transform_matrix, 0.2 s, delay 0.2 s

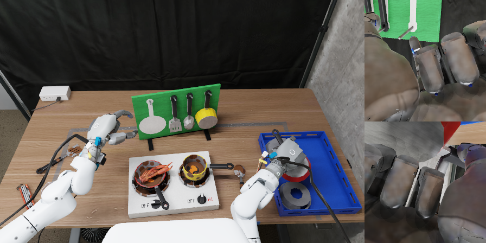R 516 -410 164, 55 -30 -78, -15 89 -44, 16, tips -59 -151 230, -56 -174 230, -30 -144 134, -9 -147 130, 10 -154 122. L 565 157 255, 49 -57 -66, 87 32 37, 48, tips -65 141 226, -65 200 226, -30 153 127, -9 155 124, 10 161 115. Camera -88 3 1013, 66 -3 -75, -4 -100 0
right matrix: -0.821 -0.146 0.551 0.516 -0.356 0.886 -0.296 -0.410 -0.445 -0.439 -0.780 0.164; gripper: 0.016; thumb: -0.059 -0.151 0.230; index: -0.056 -0.174 0.230; middle: -0.030 -0.144 0.134; ring: -0.009 -0.147 0.130; little: 0.010 -0.154 0.122
left matrix: -0.006 0.873 0.487 0.565 0.756 0.323 -0.570 0.157 -0.655 0.365 -0.662 0.255; gripper: 0.048; thumb: -0.065 0.141 0.226; index: -0.065 0.200 0.226; middle: -0.030 0.153 0.127; ring: -0.009 0.155 0.124; little: 0.010 0.161 0.115

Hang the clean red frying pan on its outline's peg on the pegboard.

right matrix: -0.642 -0.337 0.689 0.539 -0.624 0.751 -0.214 -0.301 -0.445 -0.568 -0.693 0.203; gripper: 0.000
left matrix: 0.089 0.801 0.593 0.533 0.940 0.130 -0.316 0.140 -0.331 0.585 -0.741 0.292; gripper: 0.046
